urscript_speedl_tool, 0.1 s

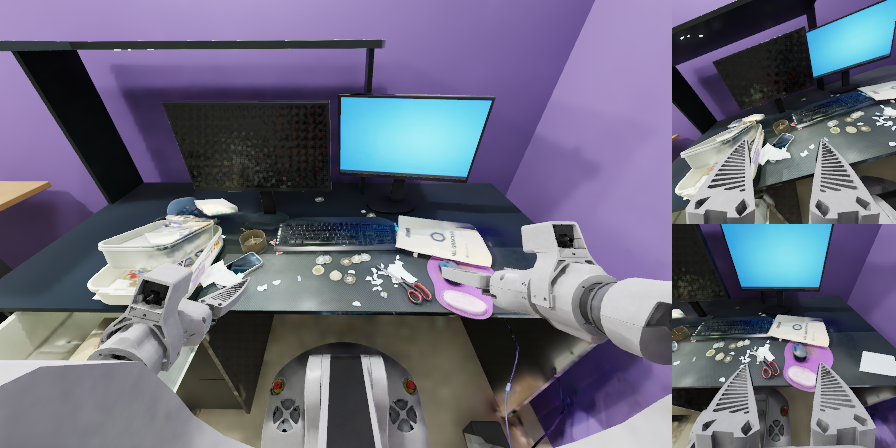R 288 382 352, -2 63 78, 100 3 1, 119. L -248 377 343, -3 36 93, 95 31 -9, 119. Base. Camera 579, 0 59 81, 100 0 0

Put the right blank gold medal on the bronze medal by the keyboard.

speedl(in_tool([0.000, 0.000, 0.000, 0.00, 0.00, 0.00]), a=5) # right
rq_move(3) # right
speedl(in_tool([0.000, 0.000, 0.000, 0.00, 0.00, 0.00]), a=5) # left
rq_move(2) # left
set_base([0.048, -0.009, 0.00])
